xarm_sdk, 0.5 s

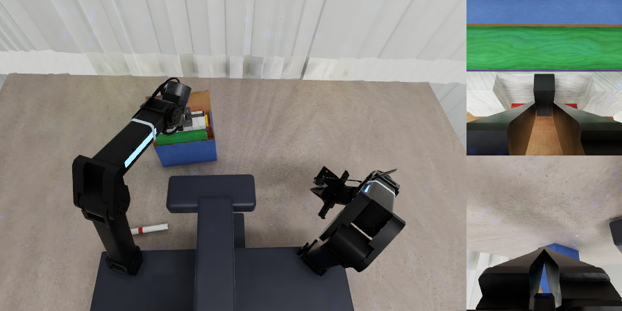R 224 -306 134, 43 55 -71, -78 62 1, 0. L 458 130 207, 55 6 -83, -12 99 -1, 18. Camera -97 -32 945, 49 -2 -87, -2 -100 1
right.set_servo_cartesian([224.0, -306.5, 133.7, 179.6, 44.7, -128.7])
right.set_gripper_position(0)
left.set_servo_cartesian([457.5, 129.7, 207.0, -179.1, 33.7, -172.4])
left.set_gripper_position(182)

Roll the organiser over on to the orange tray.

right.set_servo_cartesian([223.9, -306.3, 133.7, 179.5, 44.7, -128.7])
left.set_servo_cartesian([464.5, 131.9, 151.6, -179.5, 37.3, -173.0])
left.set_gripper_position(0)
